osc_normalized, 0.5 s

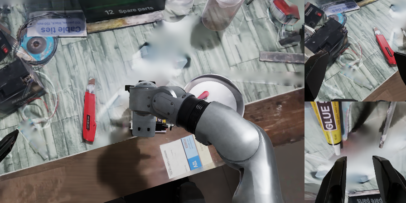R 329 10 46, 29 -1 -96, 5 100 0, 30. L 219 290 190, 75 -28 -59, -32 -95 5, 82. Camera 159 1 713, 22 -1 -98, 3 -100 1

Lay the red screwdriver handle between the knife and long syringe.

[0.010, -0.374, 0.047, 0.006, 0.065, -0.567, -0.04, 0.000, 0.000, 0.000, 0.000, 0.000, 0.000, -1.00]
